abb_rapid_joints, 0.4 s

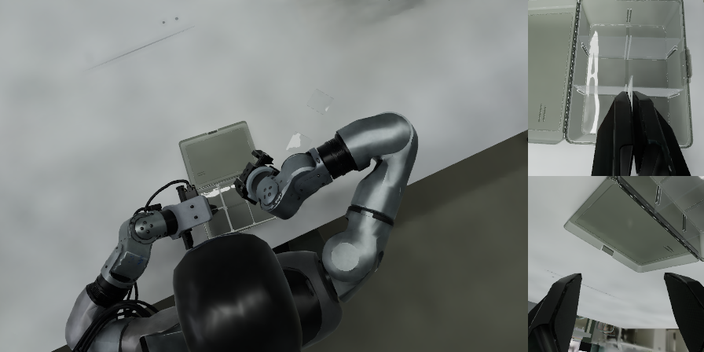R joints -91 -62 80 -49 -52 -25 74, 219 -55 134, 51 16 -85, -55 81 -17, 58. L joints -30 63 -30 -42 -26 45 -52, 170 43 88, -5 -70 -71, -100 7 1, 1. Camera 117 -45 864, 10 -5 -99, -39 -92 1
T_ROB_R: MoveAbsJ [-91.2,-62.0,79.8,-48.6,-51.8,-24.9,73.7], vmax, fine, tool0;
T_ROB_R: g_MoveTo 57.9;
T_ROB_L: MoveAbsJ [-30.4,62.8,-29.7,-42.0,-26.2,45.1,-51.7], vmax, fine, tool0;
T_ROB_L: g_MoveTo 1.2;

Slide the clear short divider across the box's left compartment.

T_ROB_R: g_MoveTo 58.8;
T_ROB_L: MoveAbsJ [-30.2,62.5,-30.3,-41.6,-25.6,44.6,-51.5], vmax, fine, tool0;
T_ROB_L: g_MoveTo 0.0;
